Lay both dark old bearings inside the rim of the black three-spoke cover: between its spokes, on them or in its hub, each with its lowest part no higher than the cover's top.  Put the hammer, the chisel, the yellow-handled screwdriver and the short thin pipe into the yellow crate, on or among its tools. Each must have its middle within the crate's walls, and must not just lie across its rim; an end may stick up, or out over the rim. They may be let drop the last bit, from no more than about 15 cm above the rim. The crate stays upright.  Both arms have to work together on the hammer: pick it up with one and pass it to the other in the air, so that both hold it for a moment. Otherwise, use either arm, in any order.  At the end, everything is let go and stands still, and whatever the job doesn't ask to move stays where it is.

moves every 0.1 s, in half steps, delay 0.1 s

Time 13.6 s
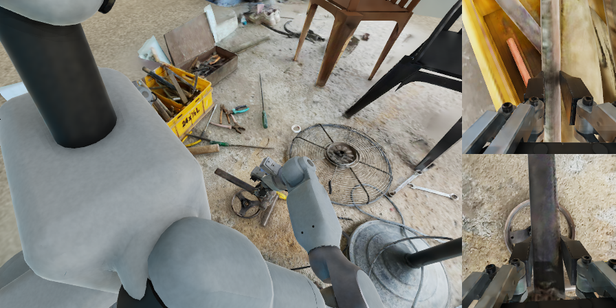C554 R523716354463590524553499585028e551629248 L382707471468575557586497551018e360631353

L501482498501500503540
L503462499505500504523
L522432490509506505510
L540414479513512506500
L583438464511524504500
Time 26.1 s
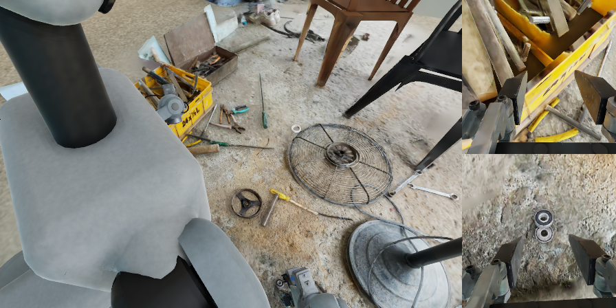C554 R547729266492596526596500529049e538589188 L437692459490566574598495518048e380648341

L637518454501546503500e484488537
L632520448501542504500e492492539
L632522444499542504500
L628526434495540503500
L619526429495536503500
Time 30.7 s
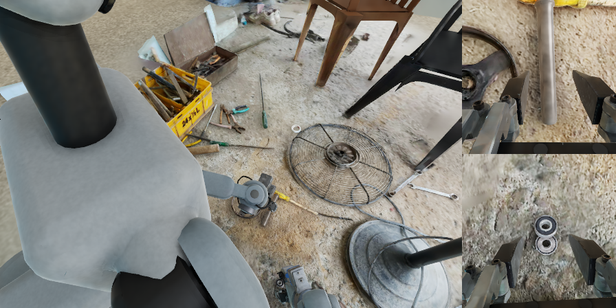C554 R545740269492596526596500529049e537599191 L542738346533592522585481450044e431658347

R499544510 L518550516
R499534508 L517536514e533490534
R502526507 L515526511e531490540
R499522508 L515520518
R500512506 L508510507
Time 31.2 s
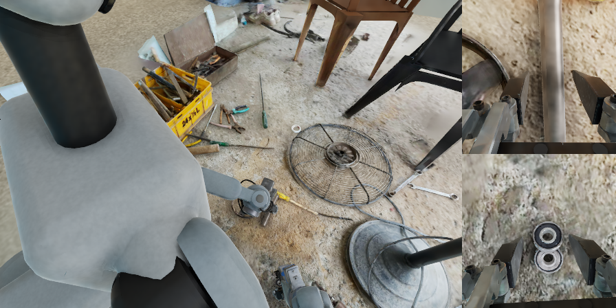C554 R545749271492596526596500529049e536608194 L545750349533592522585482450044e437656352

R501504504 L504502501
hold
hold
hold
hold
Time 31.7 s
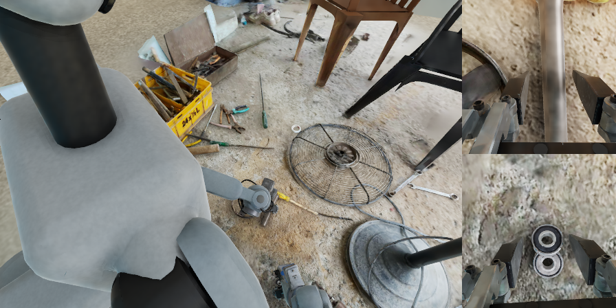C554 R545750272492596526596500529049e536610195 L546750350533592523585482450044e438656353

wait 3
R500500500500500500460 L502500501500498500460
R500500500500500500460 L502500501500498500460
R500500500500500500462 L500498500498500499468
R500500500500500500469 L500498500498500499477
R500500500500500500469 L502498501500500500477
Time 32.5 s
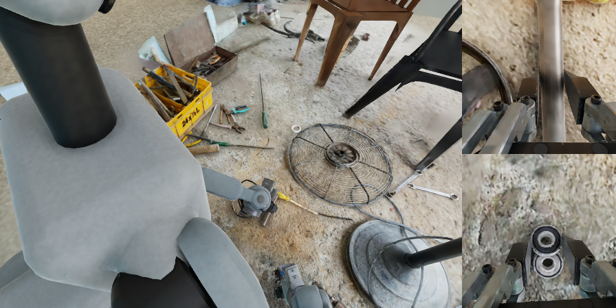C554 R545750272492596526596500529032e536610195 L546751350533592523585482450024e438656353

R500500500500500500469 L502498501500500500477
L502480501
L502460501
L502428507
L501408511501500496490e486494542
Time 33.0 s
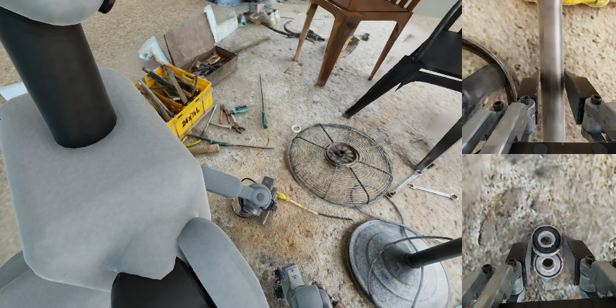C554 R545750272492596526596500529032e536609195 L545746350531592523585483450024e437656354

R500482500 L491402533506498494490e478492556
R500464500 L486402550511500493490
R499436510502502501490 L467416576515500492490
R496416520502504501490 L453428594518500491490
R488416549504508499490 L438438606519500493490
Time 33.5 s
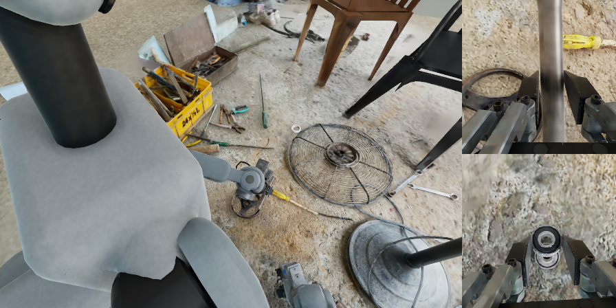C554 R545742272493596526596500527032e537605193 L538726364534589531585485450024e428654366

R478426575509512499490 L441438605519500493490
R468452607511518499490 L443438604520498492490
R464474625511522499490 L441438605519498493490e419476531
R457486640514524502490 L441440605519498493490e417474524
R463490635512526502490 L440442607519498493490
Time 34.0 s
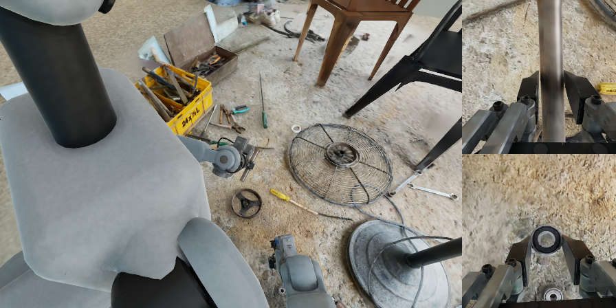C554 R540730295499594533599497511032e536609196 L521713392537580546585491448024e407647380

R466494632513526500490 L438444608517498493490
R463494635513522498490 L437444610517498493490
R463496629511522499490e524560594 L437448612516498495490e424448528
R465498627511524499490e505568594 L437450610514498496490e426446522
R469498629511524499490 L434454613512496495490
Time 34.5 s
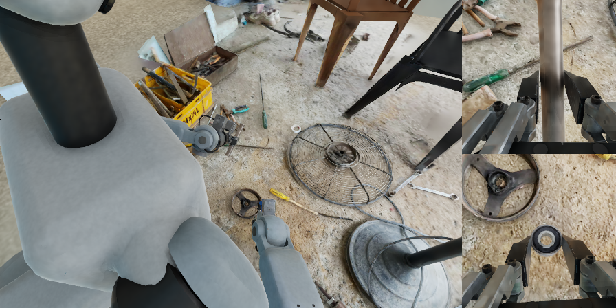C554 R531729329509590542599497486032e537629214 L504702420540571558585495448024e388634389

R465500627510524501490 L435456618512496495490
R468502626510526501490 L433460617509498497490
R469506622508526501490e459558609 L433464617509498499490
R477542585506518500490e484532589 L432466621508496501490e455426521
R490572549503508499490 L432470619506496500490e463430517
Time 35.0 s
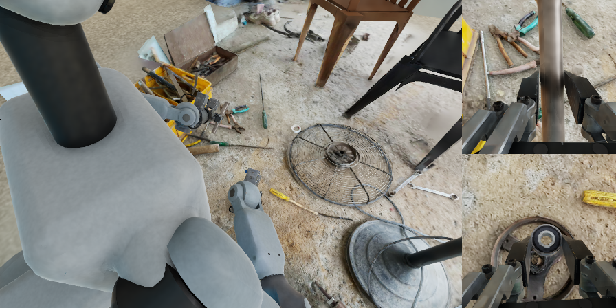C554 R522729362518586548593500464032e527646238 L487694448540566563586496449024e373614398

R500584506 L430474620
R501568498 L427476623502496501490
R504552495e510496520 L426478625
R501542496e515494519 L428476626501496503490
R504532499 L428480626501494503490e495462509
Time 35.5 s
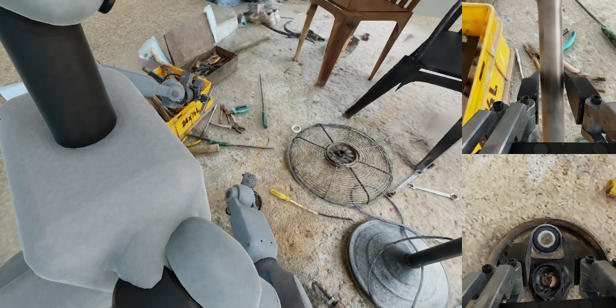C554 R521745366520586547592500461032e526648248 L470690477539567564587496451024e367596403

R500530500 L430478627e496478505
R501518498 L431490616499494502490
R501506498 L433498611499494504490
Re515492507 L451516587497496503490
Re517492507 L461532569495496503490
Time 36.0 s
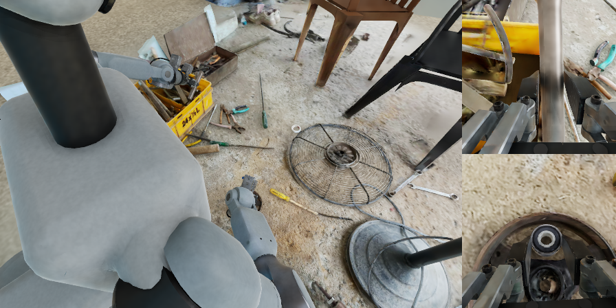C554 R521750366520586547592500461032e527648250 L453690504535569563588498453024e368593404

L477550545493498502490
L485552535494498504490
L493540523
L498526514498498499490
L501508509
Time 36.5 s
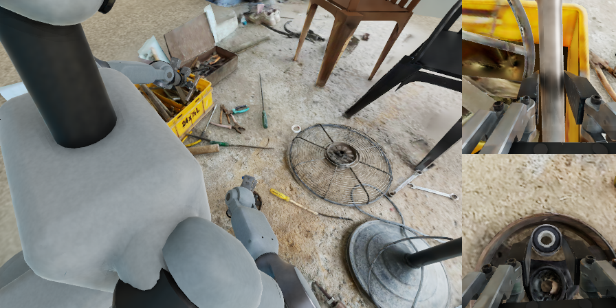C554 R521750366520586547592500462032e528647251 L448703512532574559589498454024e374605404

Re509494505 L502498507
Re509494505 L506492506
L505492504
L508492502
L506492502
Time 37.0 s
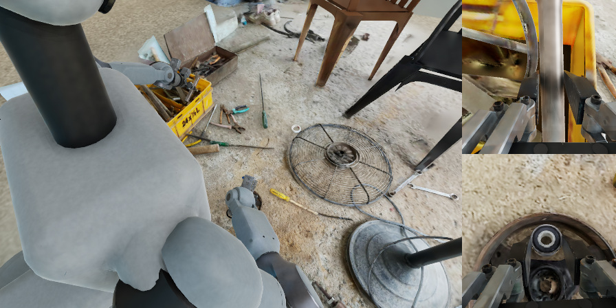C554 R522750366520586547592500462032e530647251 L447704513532574559589497455024e375606404

L506492502
L506492502
L506492502
L505492504
L503494503
L503494503
L503494503
L503494503
L503494503
L503494503
L501496503
hold
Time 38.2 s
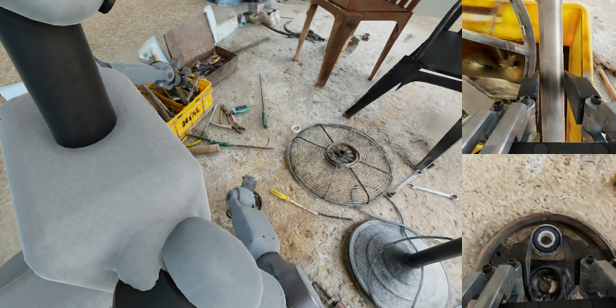C554 R522750366520586547592500462032e530647251 L448704513532574559589497455024e375606404

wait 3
R498500499500500500514 L502498501500500500525
R498500499500500500514 L502498501500500500525
R497500501500500500512 L501482498502500501522
L500470494503500499507
R498482499 L512444476506502496500
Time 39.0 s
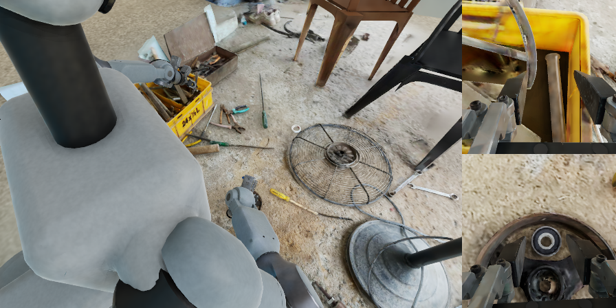C554 R522750366520586547592499461044e530647251 L448699514532573561589498455047e373604404

R498464499 L521428461510502495500
R497442503e525484489 L552450422508506496500
R498428506e529480488 L575484390503506499500
R494406494 L585514372500508500500e490522484
R486390479502496501500 L587520375501508498500
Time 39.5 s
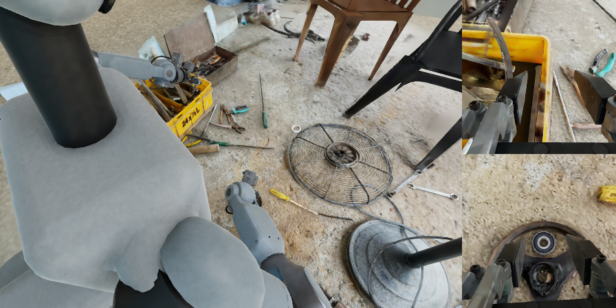C554 R522738364521586546592499461044e535643248 L459686501536566566589499454048e368594404

R501422437497490501500 L584524376499506497500
R517462401493484502500e563430422 L585522378499506497500
R534494374489482503500e569414417 L587522379499508497500
R531498378489480503500 L587524381498512499500
R532500374489482501500 L585528380495518503500
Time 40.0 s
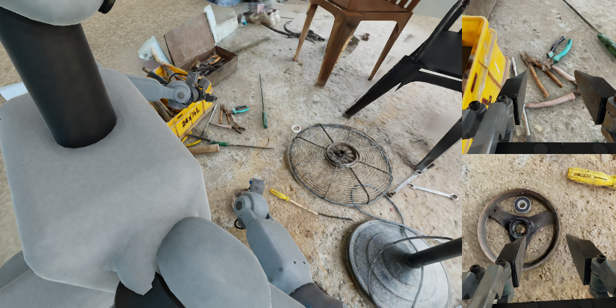C554 R526726342514589543596498472044e546629230 L480689473540564566586499449048e370608399

R530502373489482501500 L584530382495520503500e526566473
R530504373487482502500e527410431 L582532383494526504500e525560474
R532504374487482502500e520408439 L580538381494530506500
R534502374489482501500 L579536387493536508500
R534504370487482502500 L580542383491540510500
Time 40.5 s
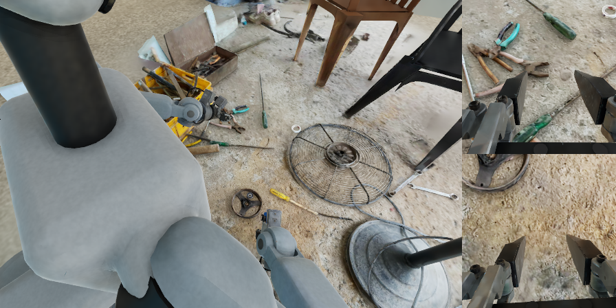C554 R534727309506593535599498489044e552607211 L501695445551567554573500431048e377621395

R532506369487482502500 L577542390492546512500
R537506373487484500500 L576548388491550514500
R536508375487486500500 L572550395491554516500
R536506381489486501500 L572554393489558515500
R529506402489488501500 L567552402490560518500
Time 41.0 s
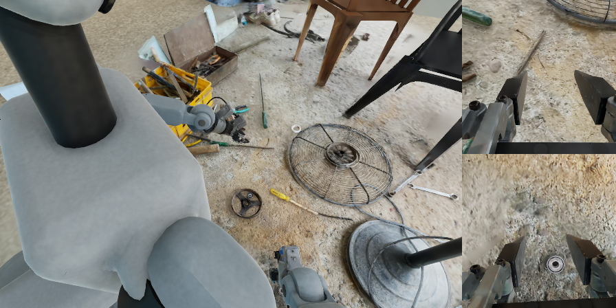C554 R542728278500596526600499506044e549589197 L522706416561576522534500406048e389625399

R526506418491492501500 L565554403490560518500e597494546
R517504447496494501500 L568552406490560518500e614488545
R517504455494496498500 L565556410491560520500
R505502478 L563552415492556518500
R502502492 L556550424494552517500
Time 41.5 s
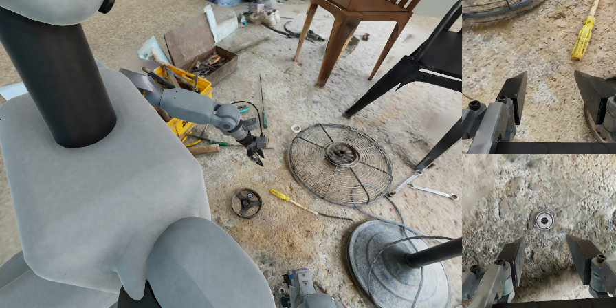C554 R547728262498598521599499512044e546582192 L540717390550585482479492403048e414624408

L545542439496544513500
L537536451496536511500e612478498
L522530471499524510500e585478498
L514524482499516508500
L502516492500508506500
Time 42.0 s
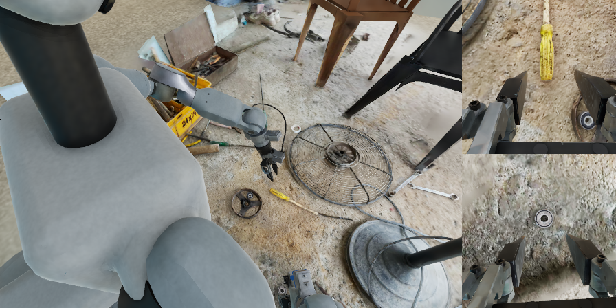C554 R547728261498598521599499512044e545582192 L551724375533587464449484415048e441621408

L496510499
L494508500
L493508496
L495506496
L495506496
L495506496
L494506494
L494506494
L495504496
L495504496
L496504494
L497504497
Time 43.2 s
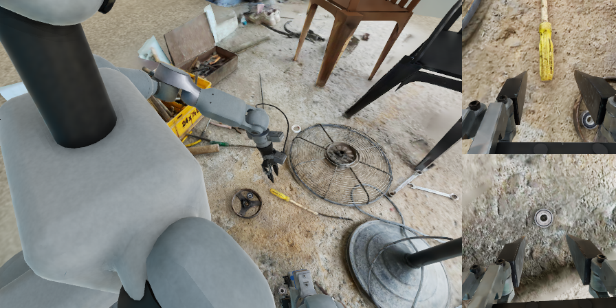C554 R547729261498598520599499512044e546583193 L551726375531588463448484416048e445621407

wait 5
R501514503 L507516492
R500530506 L513532487
R497552510 L520560477
R496568511 L525578474
R498568508 L523580476
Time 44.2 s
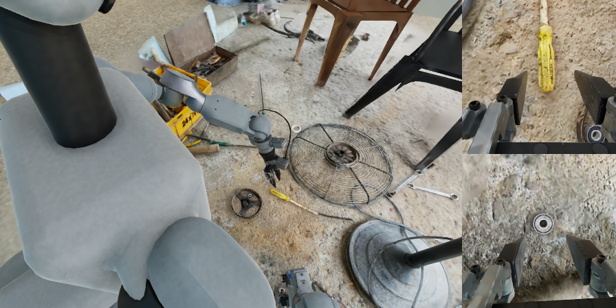C554 R547736264498598521599499513044e548588196 L555734370531587463447483417048e450624402

R501562504 L520572483
R499548502 L513556492
R499536502 L509544492
R499528502 L507532498
R499524502 L505526497
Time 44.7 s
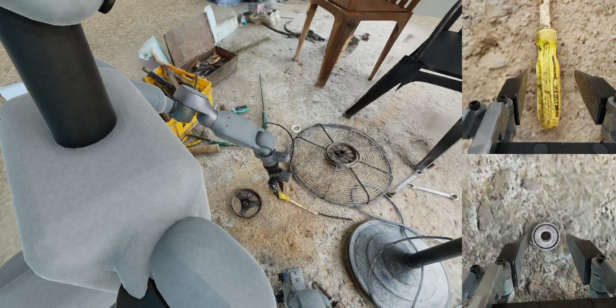C554 R547748266498598521599499513044e551597203 L560748365531588463447483417048e460630391

R500512500 L502516501
R501504498 L497508501
hold
hold
hold
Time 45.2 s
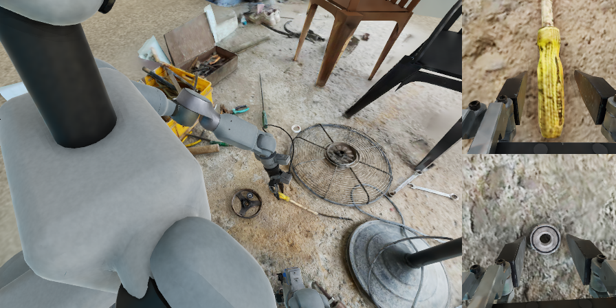C554 R547751266498598520599499513044e551599204 L561750365531588463447483417048e462631388

hold
R498500499500502500460 L500500500500500500460
R498500499500500500460 L500500500500500500460
R499500502500500500467 L500500500500500500464
R499500502500500500469 L500500500500500500480
R499500502500500500469 L500500500500500500479
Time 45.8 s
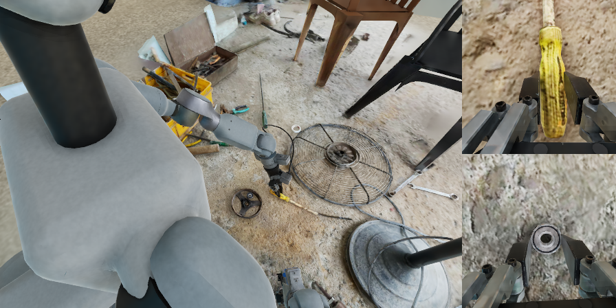C554 R547751266498598520599499512032e551600204 L560750365530588463447483417022e462631389

R499500502500500500469 L500500500500500500479
L499480502
L499462502
L503422503
L509390499
R500480500 L493372510500490494490
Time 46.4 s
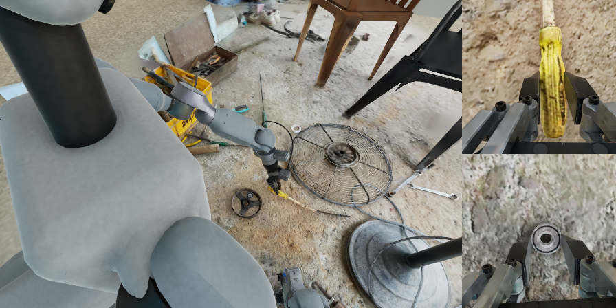C554 R547751266498598520599499512032e551599204 L557742366529589464448483416022e455628395

R499462502 L472368521501478492490
R498434512502498501490 L437394539503466490490
R496416524 L418418545503458490490
R491414554504492501490 L402436548502454492490e359462539
R483422579504486499490 L402440557505454491490
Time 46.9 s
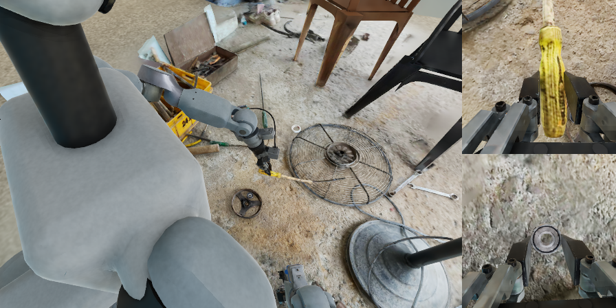C554 R546738267497598519599500514032e550593200 L543718380542588479476488403022e426622409

R474448613506480500490 L403440555505452491490
R466472632504478501490 L402442557504450493490
R464486644504476499490 L406440558504452493490e396444504
R465490640506474500490 L403444561504454493490e409428508
R467494634504476501490 L399448564506458494490
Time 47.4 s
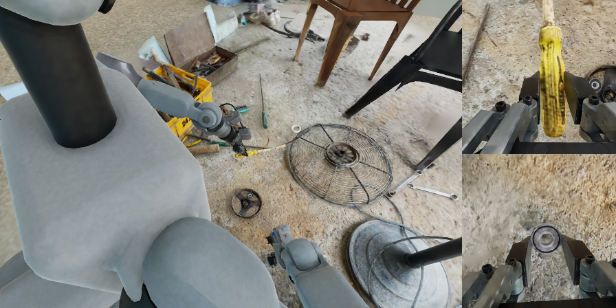C554 R537730295493598520595501532032e556599212 L516705399550586506522494403022e394611412

R474496632503478499490 L396454561506460496490
R473494634504476499490 L398456564504464495490
R475496629503474499490 L397458566504468495490
R477502625501476498490e527496652 L391464570504470499490
R478502627501476496490e513496649 L392468568503474499490
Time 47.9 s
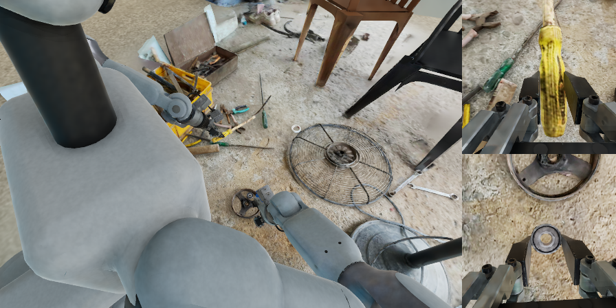C554 R527729329486597520586501552032e565606243 L488695417548584527554497416022e376588411

R490536589501484496490 L392470568503478499490
R497570554501490498490 L386476568502482501490
R505580510 L384482566499486502490
R504568499e486518537 L381484569501488503490
R508552494e492506531 L380486573501492503490
